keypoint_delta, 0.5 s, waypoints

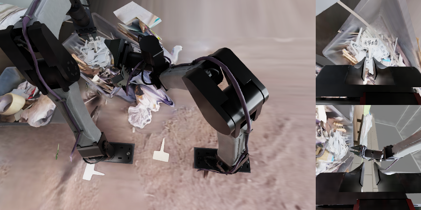R -200 389 349, -97 -2 23, -2 -98 -17, 30. L -341 479 486, -26 89 39, 94 15 29, 20. Camera 573, -5 95 29, 100 5 0

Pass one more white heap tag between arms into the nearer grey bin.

R500500500500504501500496499 L498534505501507484501507484
